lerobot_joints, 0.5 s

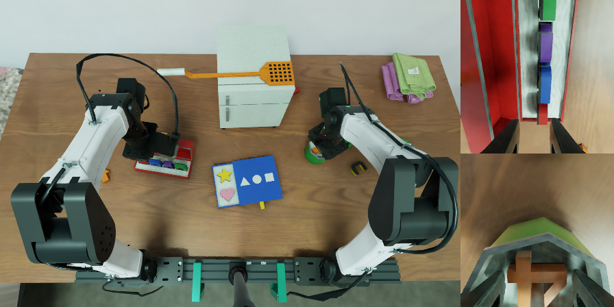R joints 3 109 70 -46 10 61, 360 -268 52, 10 -18 -98, -86 -51 0, 45. L joints 0 102 76 -64 0 100, 320 255 112, 0 0 -100, -99 16 0, 22. Camera 67 33 794, 34 -1 -94, 0 -100 1
{"right_j1.pos": 2.6, "right_j2.pos": 109.2, "right_j3.pos": 70.3, "right_j4.pos": -45.6, "right_j5.pos": 10.0, "right_j6.pos": 60.6, "right_grip.pos": 50, "left_j1.pos": -0.2, "left_j2.pos": 101.7, "left_j3.pos": 75.9, "left_j4.pos": -64.2, "left_j5.pos": 0.4, "left_j6.pos": 99.6, "left_grip.pos": 24}

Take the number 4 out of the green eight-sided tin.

{"right_j1.pos": 2.5, "right_j2.pos": 109.1, "right_j3.pos": 70.3, "right_j4.pos": -45.6, "right_j5.pos": 9.4, "right_j6.pos": 60.0, "right_grip.pos": 35, "left_j1.pos": -0.2, "left_j2.pos": 101.7, "left_j3.pos": 75.9, "left_j4.pos": -64.2, "left_j5.pos": 0.4, "left_j6.pos": 99.6, "left_grip.pos": 24}
